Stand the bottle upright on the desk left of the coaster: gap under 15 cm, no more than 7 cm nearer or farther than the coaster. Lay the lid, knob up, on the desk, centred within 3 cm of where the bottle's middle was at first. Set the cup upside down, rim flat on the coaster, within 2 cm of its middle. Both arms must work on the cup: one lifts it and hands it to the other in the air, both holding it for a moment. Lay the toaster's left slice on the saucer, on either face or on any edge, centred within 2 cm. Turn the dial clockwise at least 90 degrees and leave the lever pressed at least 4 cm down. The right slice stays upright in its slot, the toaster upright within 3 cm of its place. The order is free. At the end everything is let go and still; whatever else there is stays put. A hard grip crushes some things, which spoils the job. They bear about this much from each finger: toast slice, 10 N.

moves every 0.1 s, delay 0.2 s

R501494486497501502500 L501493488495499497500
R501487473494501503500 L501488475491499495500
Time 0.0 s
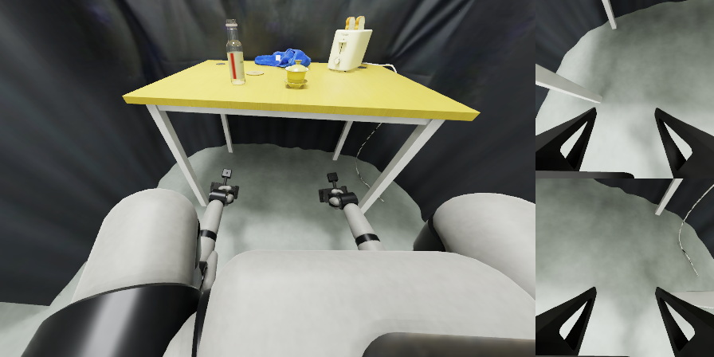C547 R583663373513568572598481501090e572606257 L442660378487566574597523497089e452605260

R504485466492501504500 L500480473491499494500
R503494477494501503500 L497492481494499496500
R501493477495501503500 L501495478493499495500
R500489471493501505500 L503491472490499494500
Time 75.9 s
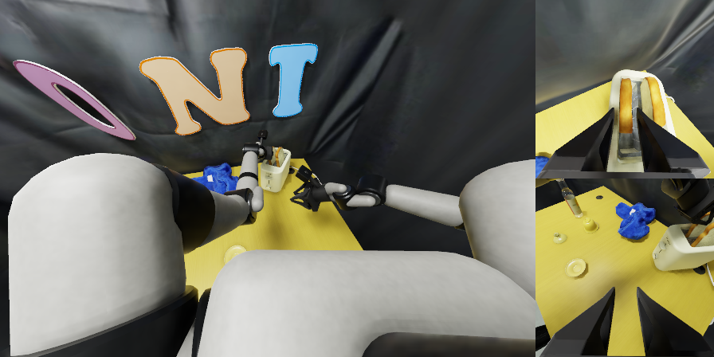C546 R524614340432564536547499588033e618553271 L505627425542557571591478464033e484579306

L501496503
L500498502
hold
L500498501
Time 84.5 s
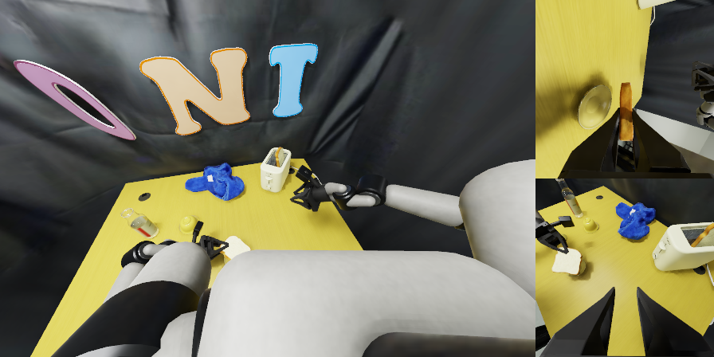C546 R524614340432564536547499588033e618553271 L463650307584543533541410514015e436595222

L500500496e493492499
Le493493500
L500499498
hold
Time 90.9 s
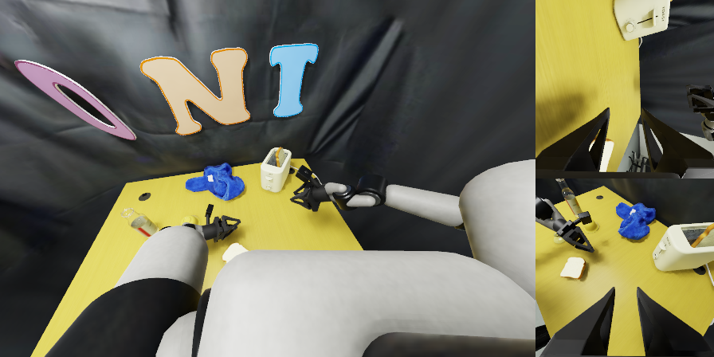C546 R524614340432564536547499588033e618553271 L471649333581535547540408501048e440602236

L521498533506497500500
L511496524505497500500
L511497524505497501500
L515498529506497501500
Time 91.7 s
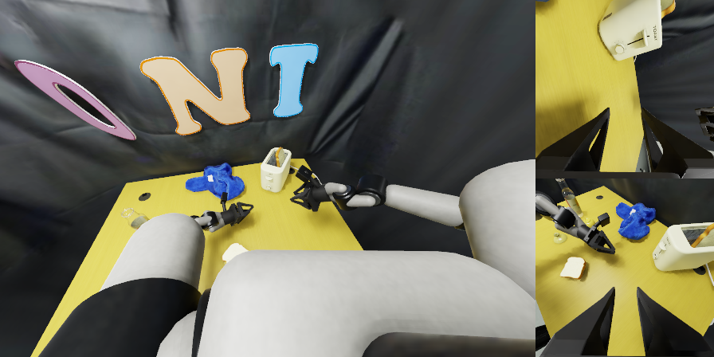C546 R524614340432564536547499588033e618553271 L483649352577530556541409492048e447606246

L523498533506497500500
L513493525506498500500e515503515
L512496524505498499500
L515500528505497499500
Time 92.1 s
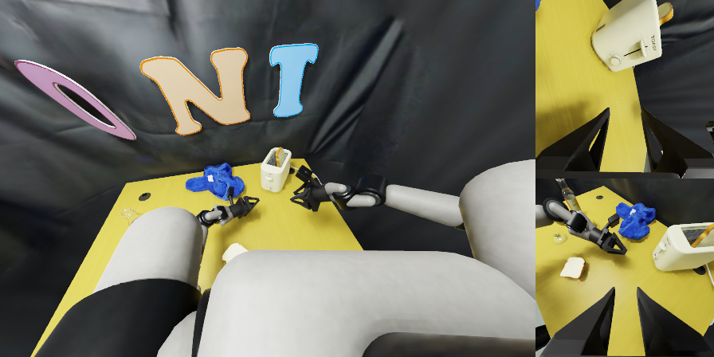C546 R524614340432564536547499588033e618553270 L490649363574527561544411487048e452607254

L519502530505497499500
L515494524505499499500
L509498520503500500500
L508504517
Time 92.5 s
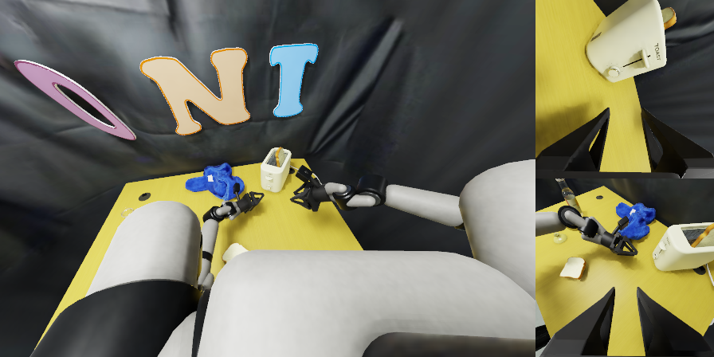C546 R524614340432564536547499588033e618553270 L495652372573525564544411485048e456607261

L509505515
L508501514
L506499513502499499500
L506499510
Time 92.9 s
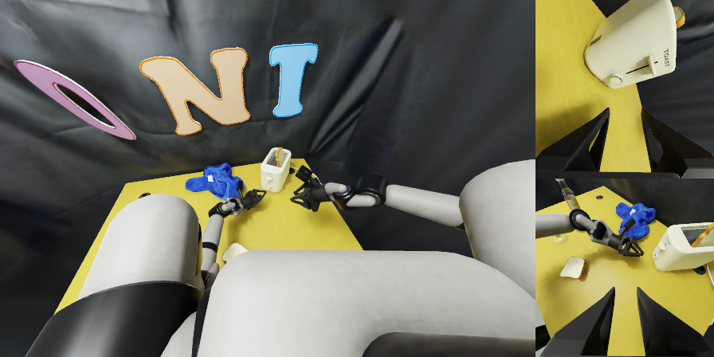C546 R524614340432564536547499588033e618553271 L496655376572525564544412485048e458606267

L507500507
L506500507
L506499508
L506498509
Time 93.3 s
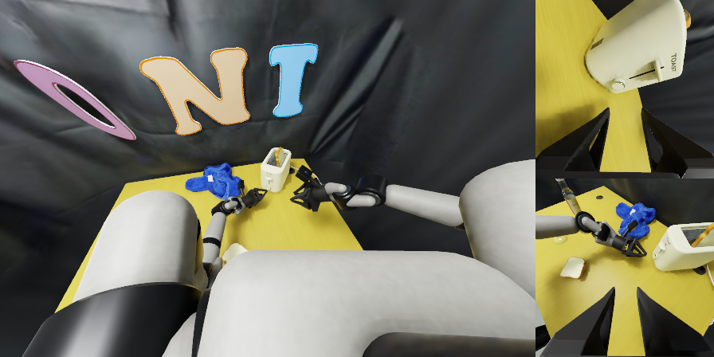C546 R524614340432564536547499588033e618553271 L497657380572525565544412485048e459605271

L505497506
L504496503
L503496501
L503496501
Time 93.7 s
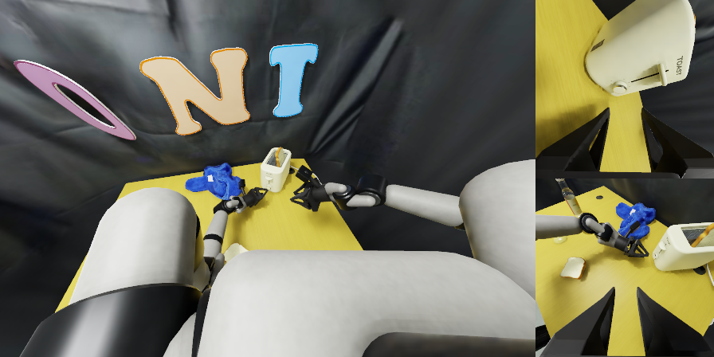C546 R524614340432564536547499588033e618553271 L498657382572525565544412485048e460604273

L503496501
L503496501
L503497501
L502498501
L501498501
hold
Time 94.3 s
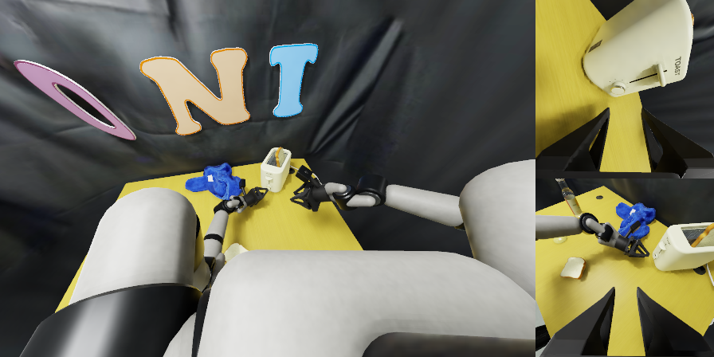C546 R524614340432564536547499588033e618553271 L499657382572524565544412484048e460604273

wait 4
L503503508
L506506515
L506502514
L506497514
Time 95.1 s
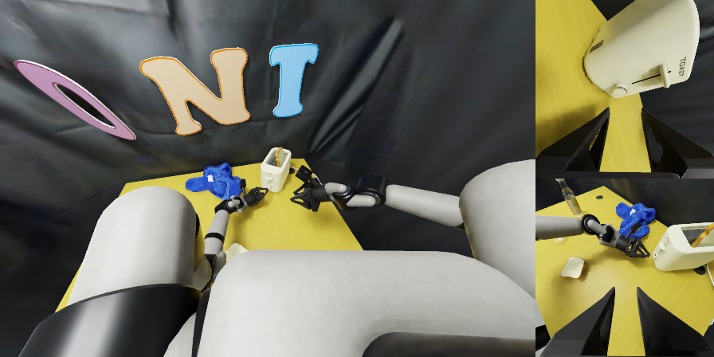C546 R524614340432564536547499588033e618553271 L499659383572524565544412484048e461603276

L504500513
L504503511
L503499509
L501497509
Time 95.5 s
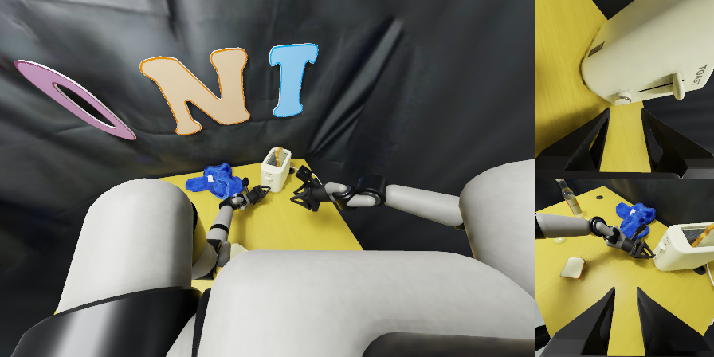C546 R524614340432564536547499588033e618553271 L502661388573524565544411484048e464599284

L500498509
L500500508
L501499509
L500498509
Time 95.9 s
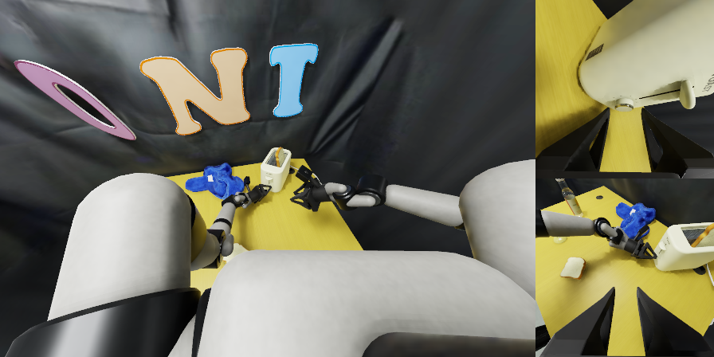C546 R524614340432564536547499588033e618553271 L503661391573524565544411484048e465596289

L500497506
L499496504
L498497502
L499497502
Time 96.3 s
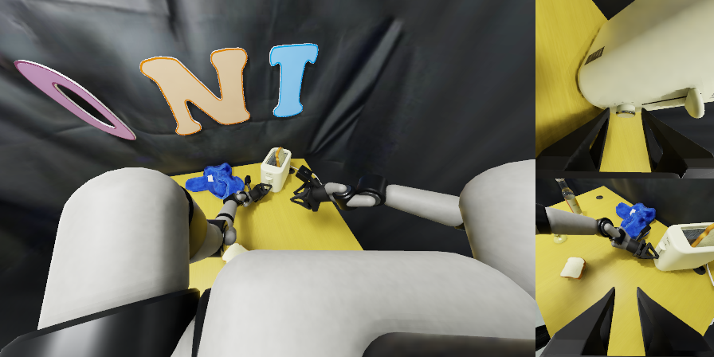C546 R524614340432564536547499588033e618553271 L504662393573524565544411484048e467593292

L498497502
L498497502
L498497502
L498497502
L499498501
L499498501
L499499501
hold
L499497502
L499497502501500501494
L499497501501500500494
L499498500501500500488
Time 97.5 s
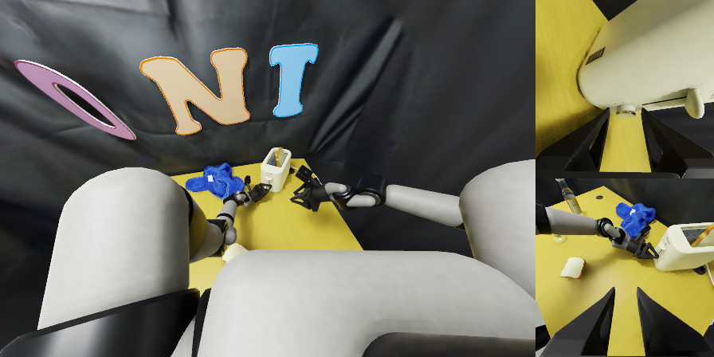C546 R524614340432564536547499588033e618553271 L504662393572524565543411484046e467593292

L499498500501501500488
L500499500503501508488
L500498501506500515488
L500498500508499518488
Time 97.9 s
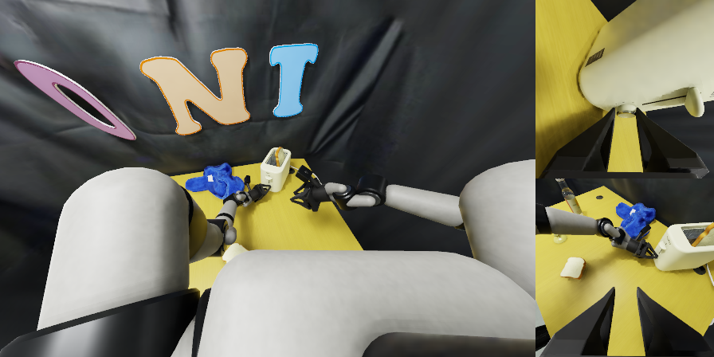C546 R524614340432564536547499588033e618553271 L503662393572526565547413482029e466595291

L498500499508499518488
L498500499508500518494
L499499499507500518494
L500498500507500518494
